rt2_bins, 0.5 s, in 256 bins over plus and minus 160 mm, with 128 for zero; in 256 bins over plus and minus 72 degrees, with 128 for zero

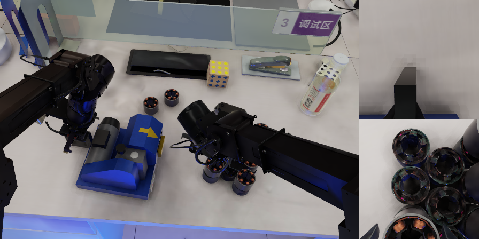R 373 -137 63, 44 -23 -87, -42 -91 2, 55. L 420 211 59, 6 30 -95, 98 -19 0, 14. Camera 3 -2 715, 58 -5 -82, -3 -100 4

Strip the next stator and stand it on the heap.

0 129 129 163 128 127 140 91 128 128 128 128 128 128 255
